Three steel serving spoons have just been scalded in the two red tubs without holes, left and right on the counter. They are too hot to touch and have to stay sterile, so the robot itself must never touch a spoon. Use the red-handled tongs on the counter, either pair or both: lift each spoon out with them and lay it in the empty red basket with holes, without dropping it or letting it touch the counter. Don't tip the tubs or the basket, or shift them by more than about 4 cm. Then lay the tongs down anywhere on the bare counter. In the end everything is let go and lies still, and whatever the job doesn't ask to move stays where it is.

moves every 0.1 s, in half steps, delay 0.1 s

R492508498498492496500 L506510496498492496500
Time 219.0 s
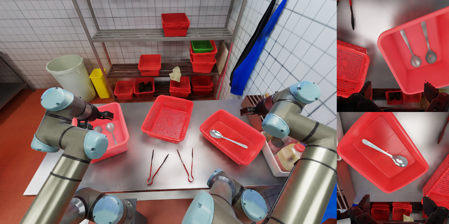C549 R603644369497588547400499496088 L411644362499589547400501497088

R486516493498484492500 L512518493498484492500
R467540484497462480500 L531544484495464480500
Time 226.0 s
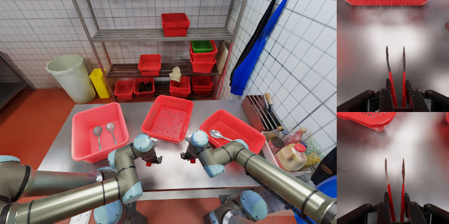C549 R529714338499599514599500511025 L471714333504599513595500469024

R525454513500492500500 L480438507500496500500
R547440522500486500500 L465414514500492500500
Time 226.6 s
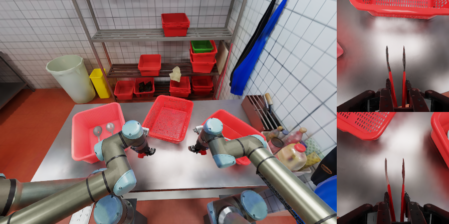C549 R546696346496599513596500528025 L459688338503599514597500477024

R613434554500468500500 L406386535500482500500
R615440554500468502500 L398394539500480498500
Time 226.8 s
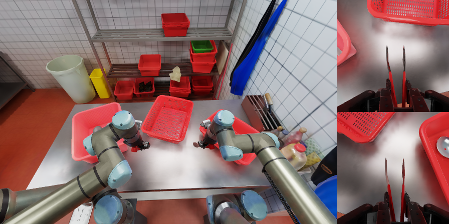C549 R556689350495599513593500538025 L451676341502599514598500483024

R619454556500466502500 L382422544500478500500
R621462556500464500500 L373440548500474500500
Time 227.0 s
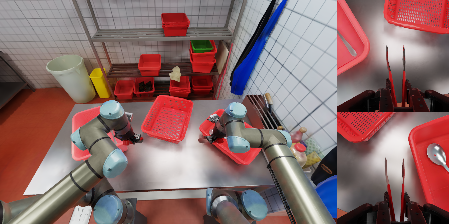C549 R567684355493599512588500547025 L440668345502599514599500489024

R625480558500464500500 L363484551500472500500
R627490559500464500500 L361510551500472500500
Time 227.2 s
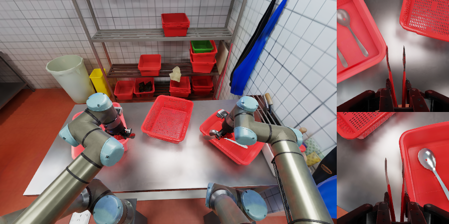C549 R578682361492599511582500558025 L428665350500599514600500498024

R625514558500464500500 L365544549500474500500
R623528558500464500500 L367560547498474500500
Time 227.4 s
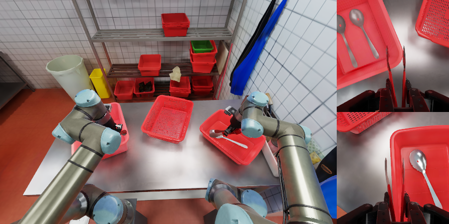C549 R590682366491599510575500567025 L415667355499599514600500507024

R619552556500466500500 L374576546498476500500
R615562554500468500500 L376582544500476500500
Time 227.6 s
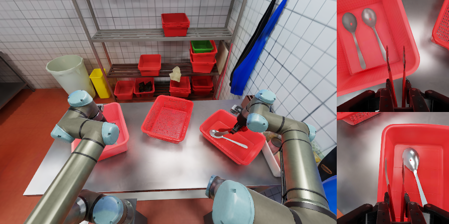C549 R601686371490599509567500574025 L403674359498599514599500515024

R608578550500470500500 L382590542500478500500
R602584547500470500500 L384594540500478500500
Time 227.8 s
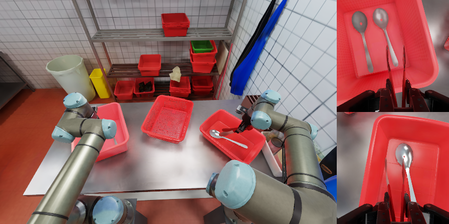C549 R611692376489599508559500581025 L392681363497599514597500522024

R586582540500476500500 L390600538498478500500
R572576534500480500500 L392604537498478500500
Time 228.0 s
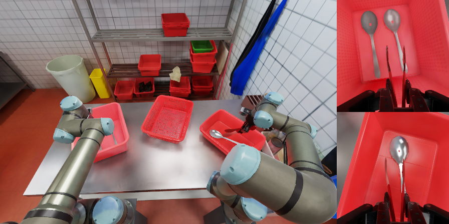C549 R620700380488599507552500586025 L382690367496599514596500529024

R547554522500486500500 L406598531498482500500
R531538514500490500500 L416590528500484500500
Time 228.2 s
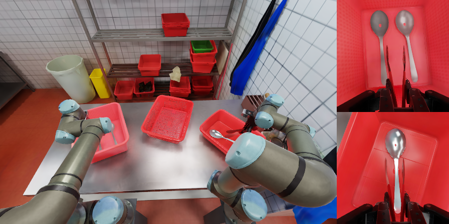C549 R625706382488599507547500588025 L373699371495599513594500535024

R514516507 L445564517500488500500
R508508502 L461546510500492500500
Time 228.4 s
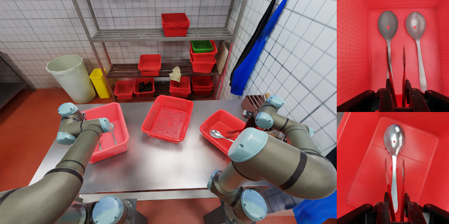C549 R627708383488599507546500589025 L366706373495599513592500539024

L486522501
L494512500
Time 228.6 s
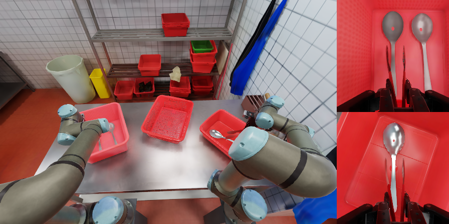C549 R627708383488599507546500589025 L364708374494599513592500540024

L502504498
L502504498
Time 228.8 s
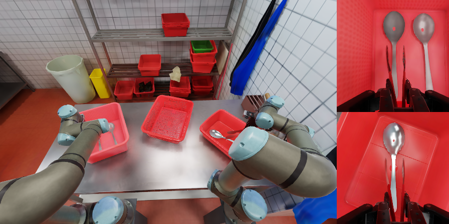C549 R627708383488599507546500589025 L364708374494599513592500540024

L500504496
L500504496
L500502498
hold
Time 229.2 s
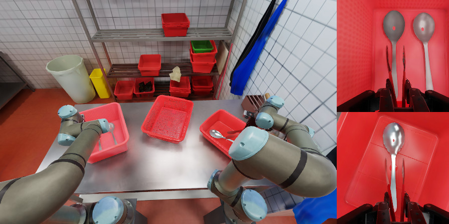C549 R627708383488599507546500589025 L364708373494599513592500540024

hold
R496512500 L500508500
R494524500 L498514500
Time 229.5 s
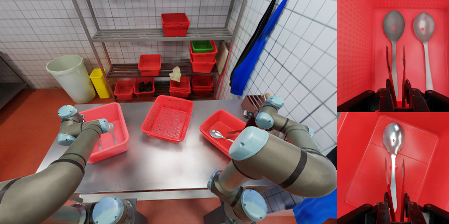C549 R627708383488599507546500589025 L364708374494599513592500540024

R490544499 L496532500
R492554502 L494544500
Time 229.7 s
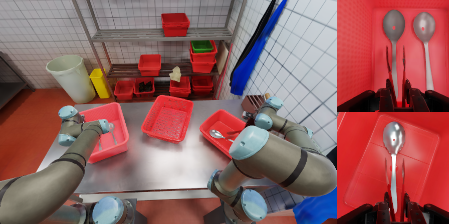C549 R626712383488599507546500589025 L364711374494599513592500540024

R494550500 L496548500
R498536500 L498542500
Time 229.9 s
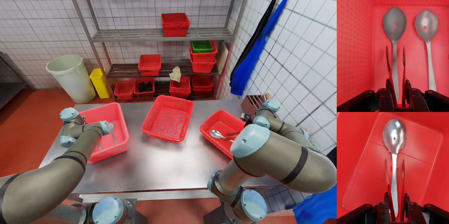C549 R626717383488599507546500589025 L364715374494599513592500540024

R498516500500500500475 L500530500
R498506500500500500475 L500524498
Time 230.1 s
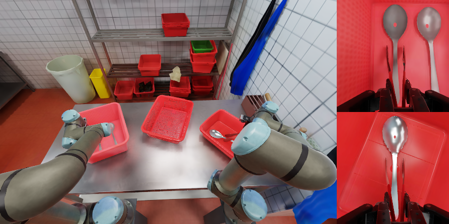C549 R626719383488599507546500589023 L364718374494599513592500540024

R498500500500500500477 L500512498498500500476
R498500500498500500491 L500506498498500500476
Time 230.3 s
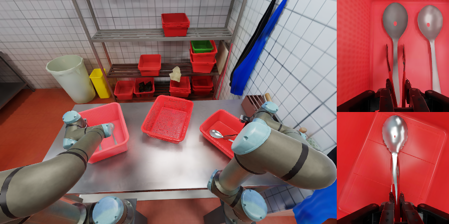C549 R625719383488599507546500589009 L364720373494599513592500540024

R500500500500500500491 L500500500500500500476
R500500500500500500491 L500498504502500500491
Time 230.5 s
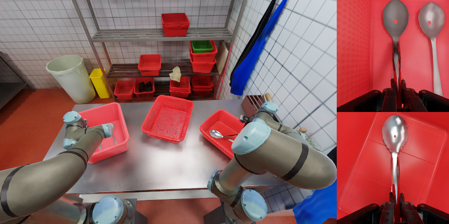C549 R625719383488599506546500589009 L364720373494599512592500540009

L500498504502500500491
L500500500500500500491
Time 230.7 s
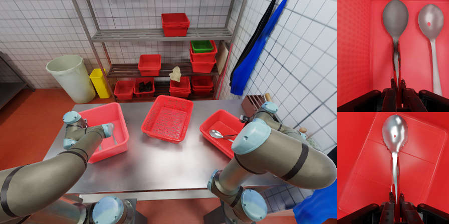C549 R625719383488599507546500589009 L364720374494599513592500540009

hold
R500490500 L500490500
R500482500 L500482500
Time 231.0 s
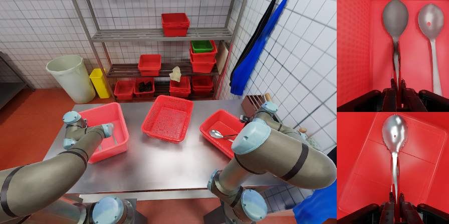C549 R625719383488599506546500589009 L364720373494599513592500540009

R500460502 L500460502
R500448502 L500444504
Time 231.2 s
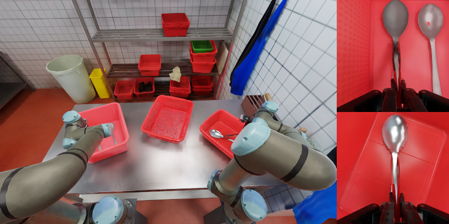C549 R625717383488599506546500589009 L364718373494599512592500540009

R500450502 L498448504
R502466500 L498462504
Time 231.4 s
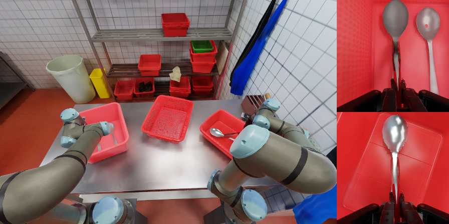C549 R625711383488599506546500589009 L364712373494599513592500540009

R502484500 L498482502
R502492500 L500488502
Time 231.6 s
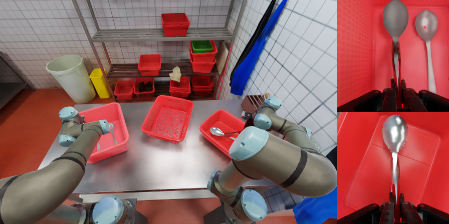C549 R625709383488599506546500589009 L364710373494599513592500540009

L500496502
hold
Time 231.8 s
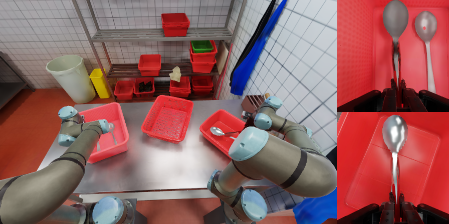C549 R625709383488599506546500589009 L364710373494599513592500540009

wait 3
L508486504
L514476507
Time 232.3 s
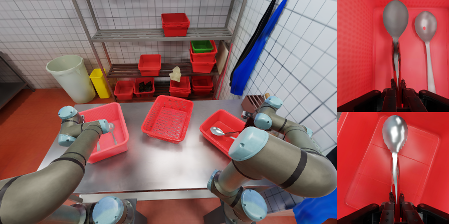C549 R625709383488599507546500589009 L364710373494599513592500540009

L535446514500506500491
L551424519500510500491
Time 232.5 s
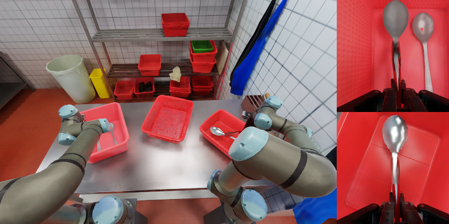C549 R625709383488599507546500589009 L366706374495599513592500540009

L577398528500514500491
L587392530500514500491
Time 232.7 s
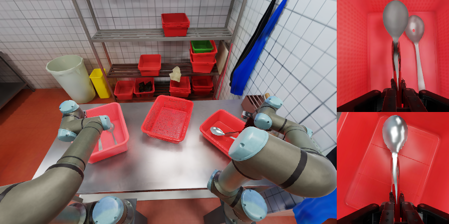C549 R625709383488599507546500589009 L373697376495599513593500536009

L600392535500516500491
L604398535500516500491
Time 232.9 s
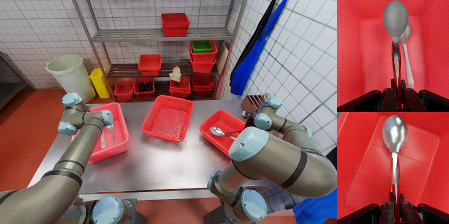C549 R625709383488599507546500589009 L382687380496599513595500531009

L612408538500518500491
L616412540500518500491
